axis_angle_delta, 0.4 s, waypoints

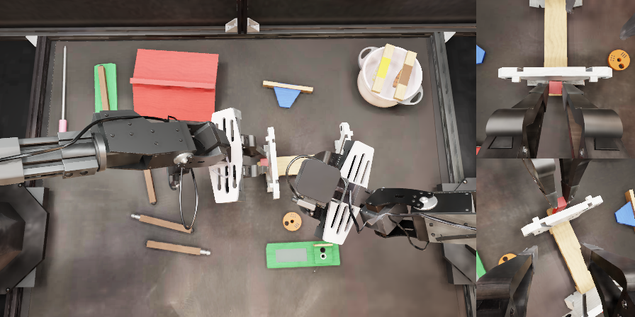R 89 -103 116, 33 52 -78, 93 -32 18, 46. L 127 -37 78, 5 -53 -85, -100 -5 -2, 13. Camera 4 -1 705, 20 1 -98, -1 -100 -1

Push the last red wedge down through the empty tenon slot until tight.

right position: 0.0 0.0 0.0; rotation: 0.49 -0.13 0.86 0.1; gripper: 4.6
left position: 0.1 0.1 -0.2; rotation: -0.74 -0.08 0.66 0.8; gripper: 0.0
